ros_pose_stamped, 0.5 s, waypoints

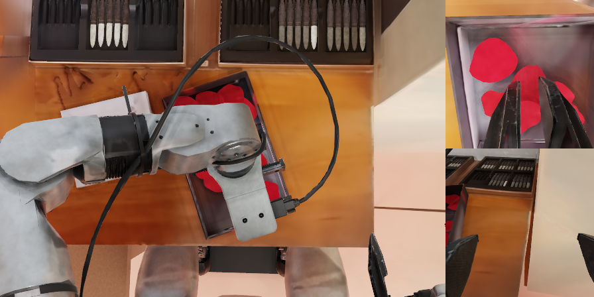R 119 -199 121, 94 15 -31, 15 -99 -2, 82. L 176 1 37, -29 -8 -95, -31 95 2, 12. Camera 160 8 709, 10 3 -99, 2 -100 -2
right_pose: {position: {x: 0.1188, y: -0.1988, z: 0.1214}, orientation: {x: -0.806, y: -0.053, z: -0.587, w: 0.054}}
right_gripper: {position: 0.0822}
left_pose: {position: {x: 0.1757, y: 0.0006, z: 0.0365}, orientation: {x: 0.158, y: -0.976, z: 0.017, w: 0.151}}
left_gripper: {position: 0.0121}

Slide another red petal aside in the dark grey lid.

right_pose: {position: {x: 0.1186, y: -0.1986, z: 0.1212}, orientation: {x: -0.806, y: -0.053, z: -0.587, w: 0.054}}
left_pose: {position: {x: 0.1484, y: -0.0386, z: 0.0202}, orientation: {x: 0.165, y: -0.974, z: 0.023, w: 0.156}}
left_gripper: {position: 0.0111}
